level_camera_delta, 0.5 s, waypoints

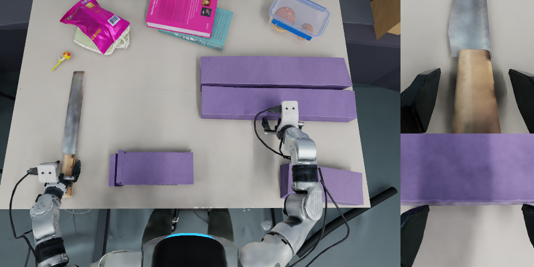R 292 811 247, 0 79 61, 100 1 -1, 83. L -386 839 100, 1 56 83, 100 -3 1, 61. Camera 854, 4 97 24, 100 -4 0

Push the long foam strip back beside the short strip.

R498495503502498500501 L499499501500500501501
